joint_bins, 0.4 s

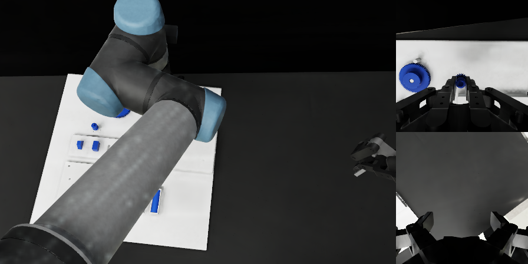R joints -203 -116 115 -90 -91 17, 337 -254 309, 1 -2 -100, -65 -76 1, 85. L joints -206 -63 98 -125 -90 -19, 611 107 71, 0 0 -100, -12 -99 0, 14. Camera 224 19 848, 36 -1 -93, -2 -100 0

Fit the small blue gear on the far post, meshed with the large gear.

128 128 128 128 128 128 255 148 137 119 128 126 128 0
